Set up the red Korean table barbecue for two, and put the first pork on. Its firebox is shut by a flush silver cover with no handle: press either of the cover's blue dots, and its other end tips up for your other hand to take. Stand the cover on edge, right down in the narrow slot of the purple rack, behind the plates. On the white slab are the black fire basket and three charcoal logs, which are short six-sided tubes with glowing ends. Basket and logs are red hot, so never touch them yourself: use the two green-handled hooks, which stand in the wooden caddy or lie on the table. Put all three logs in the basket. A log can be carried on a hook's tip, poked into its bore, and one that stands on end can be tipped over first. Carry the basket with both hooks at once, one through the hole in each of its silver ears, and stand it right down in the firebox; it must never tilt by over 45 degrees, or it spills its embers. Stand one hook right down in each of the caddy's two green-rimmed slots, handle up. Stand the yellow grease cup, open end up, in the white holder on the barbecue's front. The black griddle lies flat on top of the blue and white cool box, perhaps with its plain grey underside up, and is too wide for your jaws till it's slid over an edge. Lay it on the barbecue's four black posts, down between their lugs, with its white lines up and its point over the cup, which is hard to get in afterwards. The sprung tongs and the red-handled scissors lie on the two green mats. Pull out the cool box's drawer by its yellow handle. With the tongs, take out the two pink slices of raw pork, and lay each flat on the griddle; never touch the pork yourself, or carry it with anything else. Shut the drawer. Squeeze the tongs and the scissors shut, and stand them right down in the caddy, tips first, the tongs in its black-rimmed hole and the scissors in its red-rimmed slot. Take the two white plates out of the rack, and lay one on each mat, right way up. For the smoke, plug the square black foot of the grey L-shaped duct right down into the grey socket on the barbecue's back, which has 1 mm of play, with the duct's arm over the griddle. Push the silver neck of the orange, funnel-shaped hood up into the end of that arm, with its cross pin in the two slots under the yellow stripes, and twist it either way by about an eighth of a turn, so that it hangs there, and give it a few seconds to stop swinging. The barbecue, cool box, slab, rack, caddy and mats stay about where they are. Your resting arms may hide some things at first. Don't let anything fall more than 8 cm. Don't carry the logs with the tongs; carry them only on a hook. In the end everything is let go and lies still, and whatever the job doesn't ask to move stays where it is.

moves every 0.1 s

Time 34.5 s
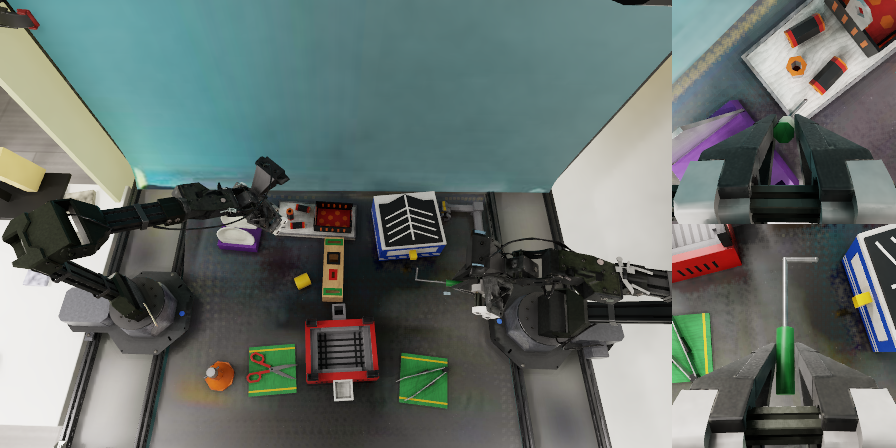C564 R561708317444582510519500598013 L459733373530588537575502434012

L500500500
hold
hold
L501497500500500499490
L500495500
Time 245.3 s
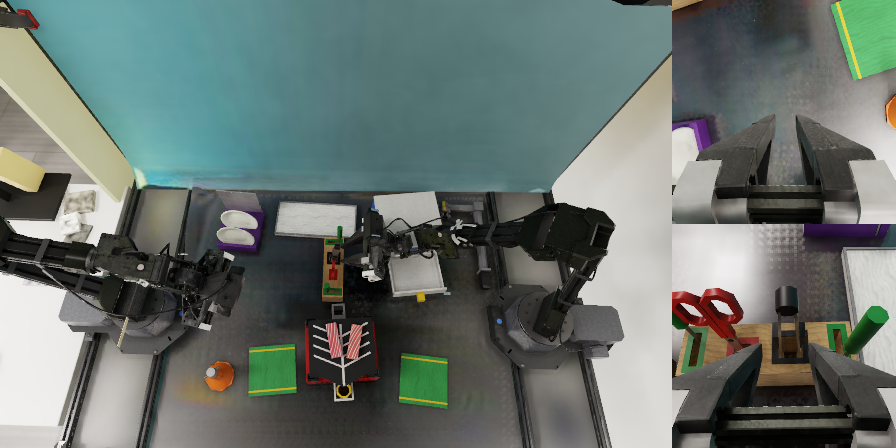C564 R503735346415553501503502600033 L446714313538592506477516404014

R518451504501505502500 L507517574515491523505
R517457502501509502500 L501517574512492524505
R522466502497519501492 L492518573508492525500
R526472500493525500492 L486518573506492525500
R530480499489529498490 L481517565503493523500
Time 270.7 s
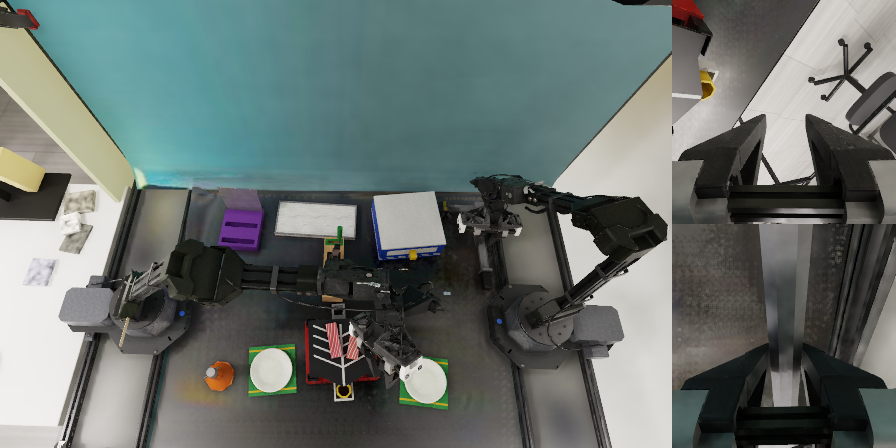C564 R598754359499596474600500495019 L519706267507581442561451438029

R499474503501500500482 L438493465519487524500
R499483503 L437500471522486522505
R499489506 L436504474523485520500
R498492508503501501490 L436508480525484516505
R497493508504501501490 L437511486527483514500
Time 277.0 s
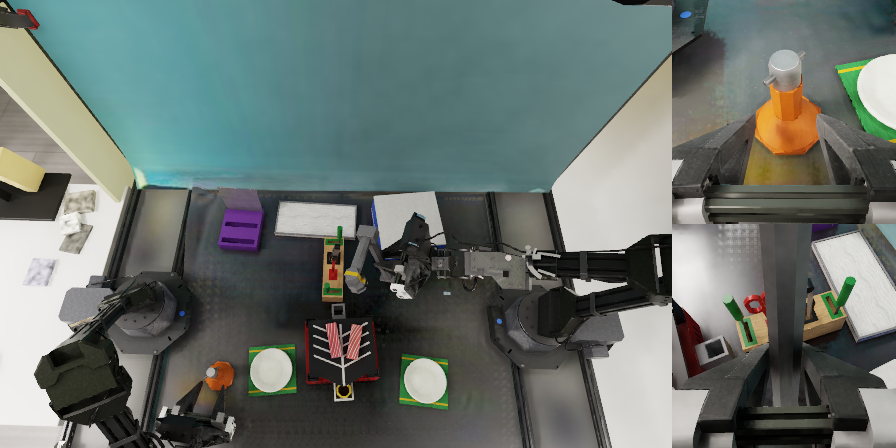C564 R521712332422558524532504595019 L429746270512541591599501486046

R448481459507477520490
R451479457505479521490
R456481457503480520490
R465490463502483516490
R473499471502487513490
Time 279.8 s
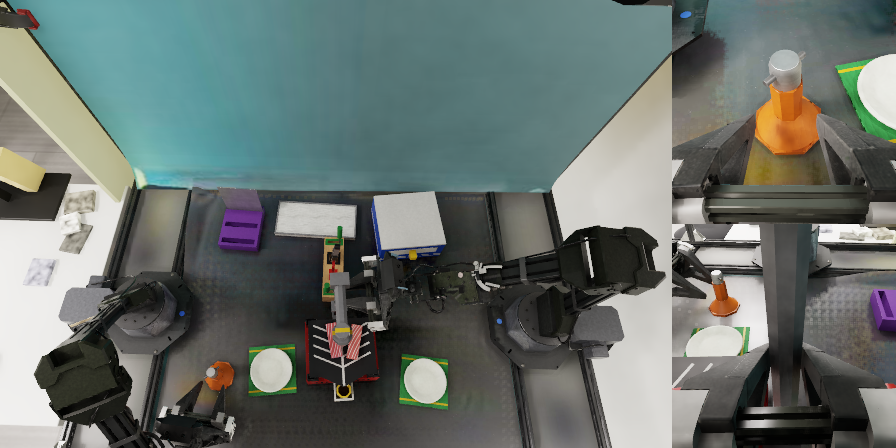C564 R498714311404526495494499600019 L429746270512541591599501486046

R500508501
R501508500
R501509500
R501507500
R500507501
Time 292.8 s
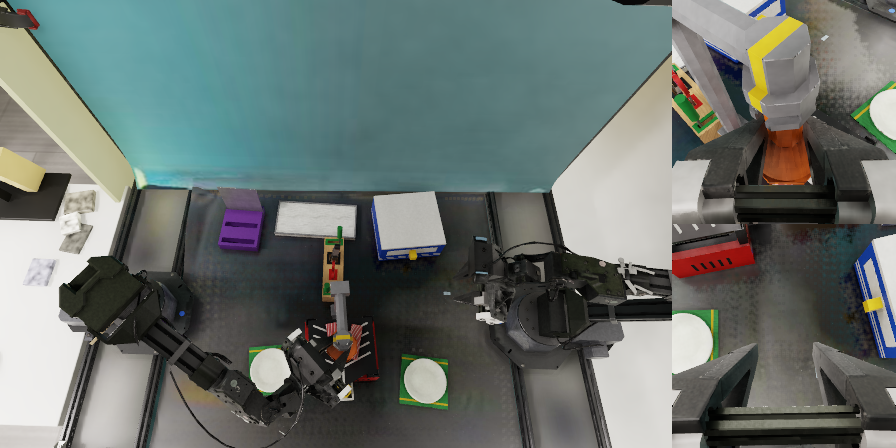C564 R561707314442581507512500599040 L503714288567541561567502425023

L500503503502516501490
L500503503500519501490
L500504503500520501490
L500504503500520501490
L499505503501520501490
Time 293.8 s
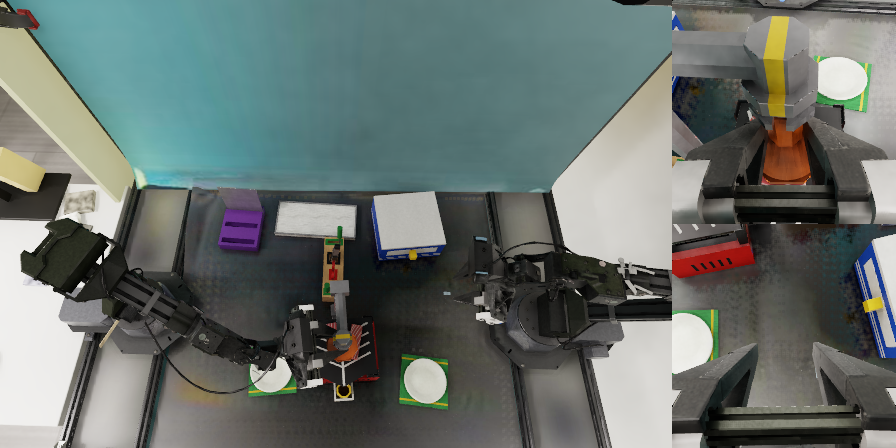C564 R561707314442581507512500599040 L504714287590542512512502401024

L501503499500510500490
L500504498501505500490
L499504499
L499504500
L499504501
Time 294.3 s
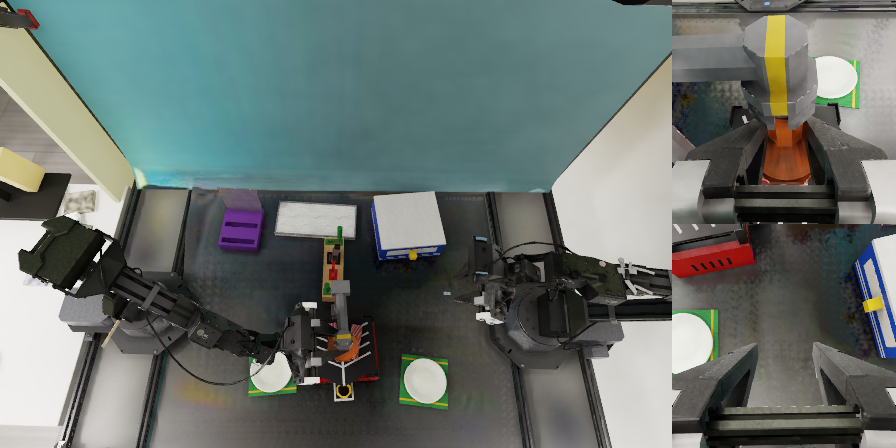C564 R561707314442581507512500599040 L504714287591541506505503400024

L499504501
L499504500
L499504500
L500503501
L499504501
L499503501
L500503501
hold
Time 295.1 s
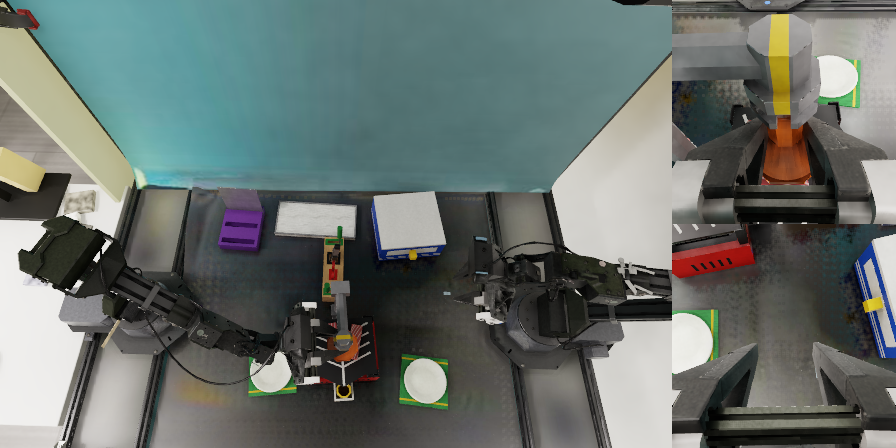C564 R561707314442581507512500599040 L504714287591541506506503400024

L500503500
L500502500
L500502499
hold
hold
L500502499
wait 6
L500500500500501500520
L500500500500500500519
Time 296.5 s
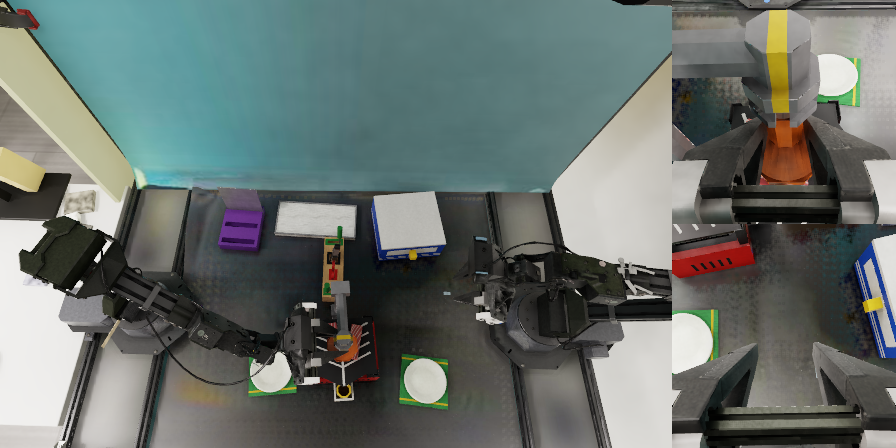C564 R561707314442581507512500599040 L504715287591542506505503400032

L491496499499500501516
L482492498
L473485496
L469482495
L467475495
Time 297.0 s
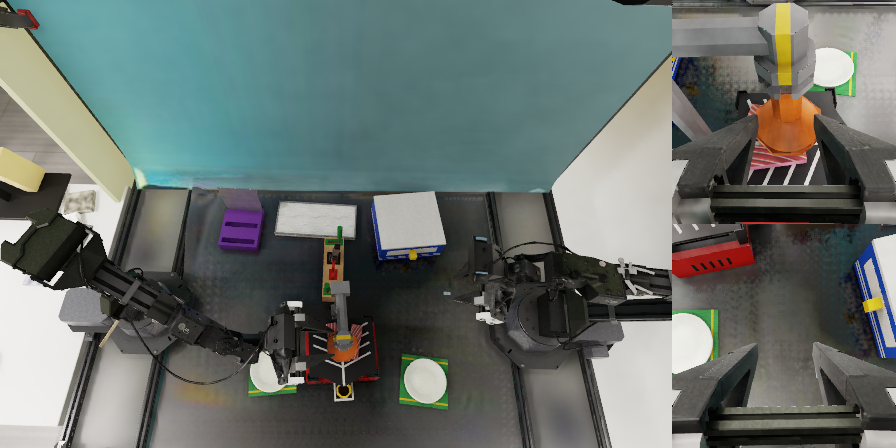C564 R561707314442581507512500599040 L497711287590542506506503400041

L467471496
L469477497499503502500
L470487498499504505500
L463498502499507510500
L456503502499510513500
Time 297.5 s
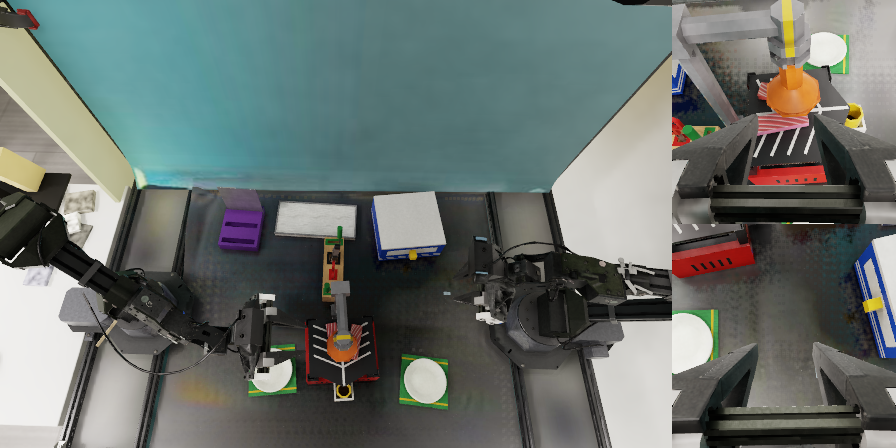C564 R561707314442581507512500599040 L483703287588547504501506400041

L449507502499512516500
L461506502497508512500
L455507503496509515500
L444509503498512518500
L433509504498514521500
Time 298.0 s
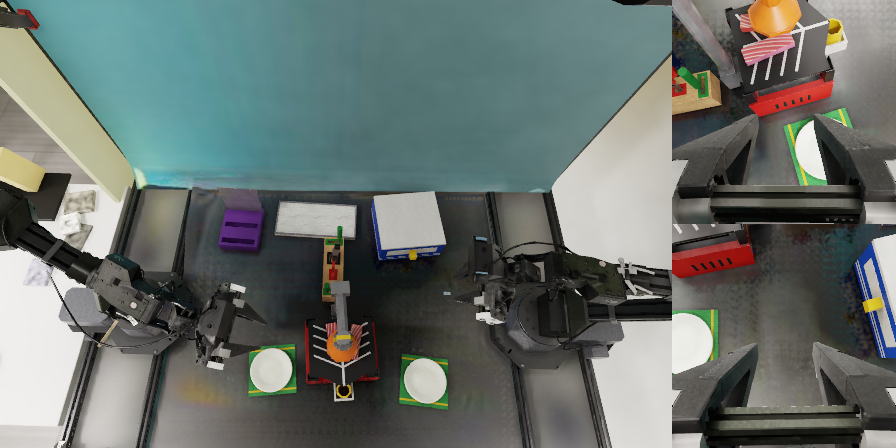C564 R561707314442581507512500599040 L459705289573567489478508403041

L436509502497513520500
L444509502498511518500
L459507501498508514500
L470506501499506511500
L485504500499503506500
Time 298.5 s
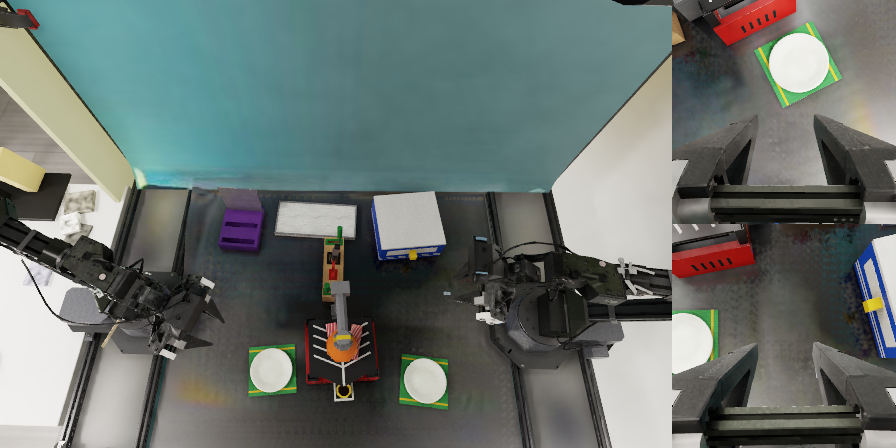C564 R561707314442581507512500599040 L439707291555581479463501407041

L495503500500501503500
L501503499
L502502499
L503502499
L503502499
L503502499
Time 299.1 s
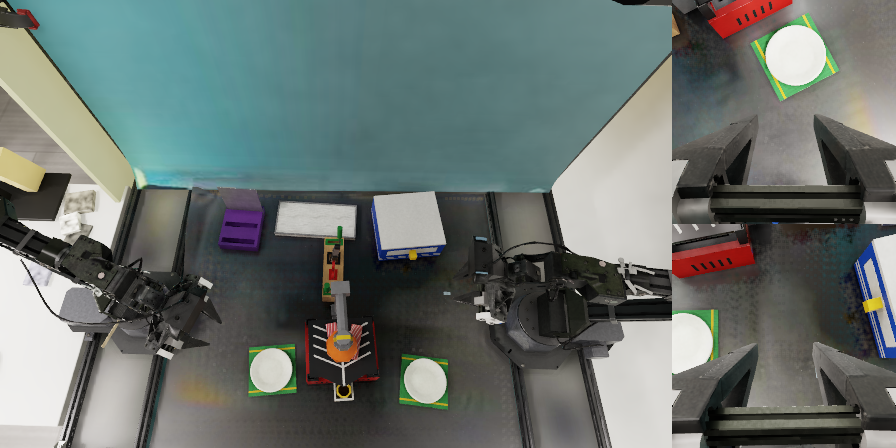C564 R561707314442581507512500599040 L438707291553582479462500407041

L502501500
hold
hold
hold
hold
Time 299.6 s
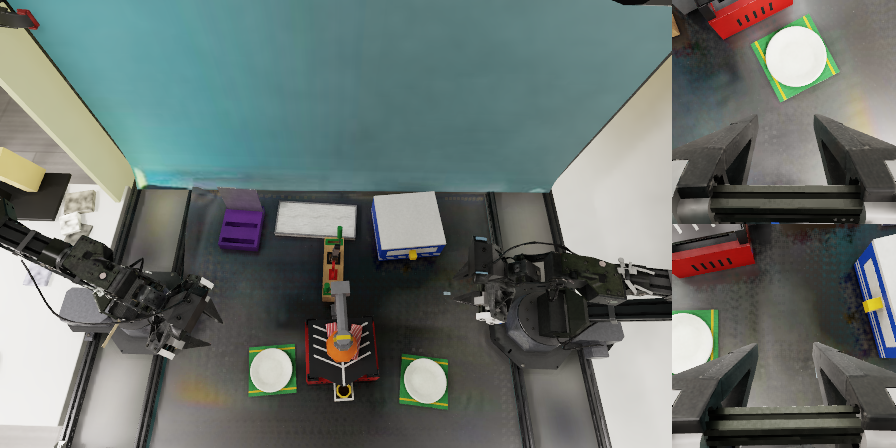C564 R561707314442581507512500599040 L438707291553582478462500407041

hold
hold
hold
hold
hold
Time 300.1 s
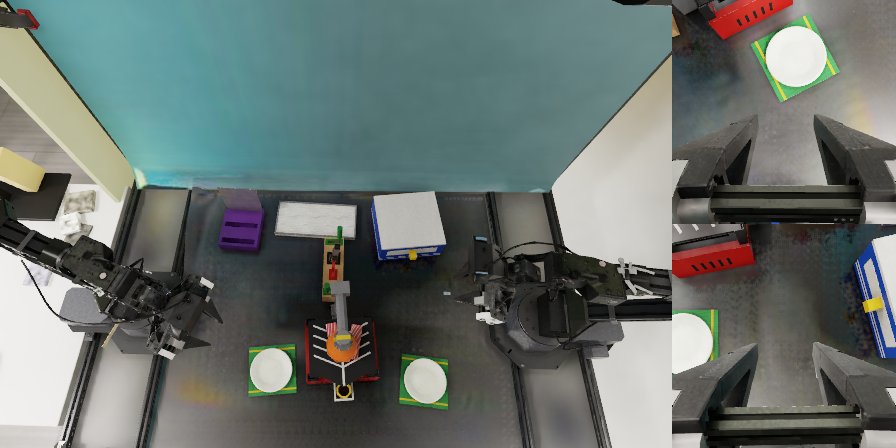C564 R561707314442581507512500599040 L438707291553582478462500407041

hold
hold
hold
hold
hold
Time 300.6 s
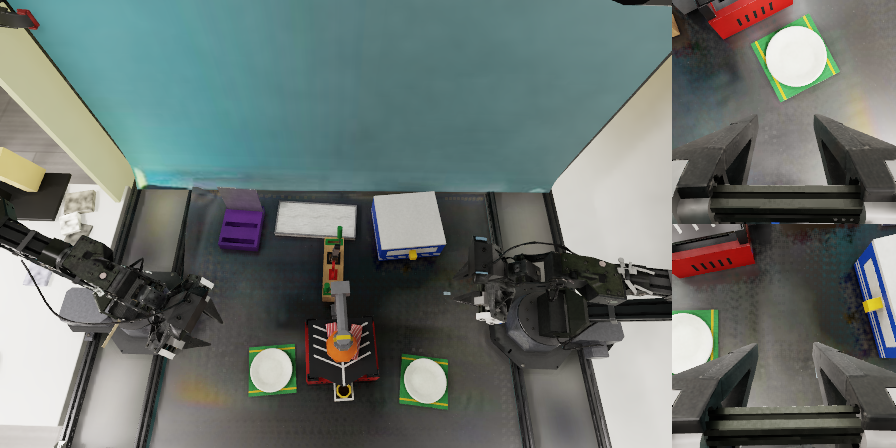C564 R561707314442581507512500599040 L438707291553582479462500407041

hold
hold
hold
hold
hold
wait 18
done
